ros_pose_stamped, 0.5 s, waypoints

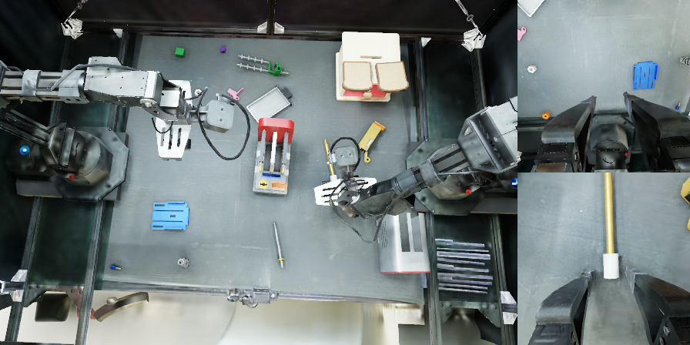R -27 -185 15, 45 10 -89, 19 -98 -1, 36. L 2 172 258, 0 -8 -100, -100 1 0, 31. Camera -277 1 1035, 26 2 -97, 4 -100 -1
right_pose: {position: {x: -0.0274, y: -0.1852, z: 0.0151}, orientation: {x: -0.968, y: -0.090, z: -0.234, w: 0.027}}
right_gripper: {position: 0.0364}
left_pose: {position: {x: 0.0016, y: 0.1716, z: 0.2581}, orientation: {x: 0.704, y: -0.709, z: 0.030, w: 0.030}}
left_gripper: {position: 0.0310}

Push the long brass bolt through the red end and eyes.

right_pose: {position: {x: -0.0227, y: -0.1855, z: 0.0122}, orientation: {x: -0.968, y: -0.085, z: -0.236, w: 0.025}}
right_gripper: {position: 0.0367}
left_pose: {position: {x: 0.0016, y: 0.1715, z: 0.2580}, orientation: {x: 0.704, y: -0.709, z: 0.030, w: 0.030}}
left_gripper: {position: 0.0320}
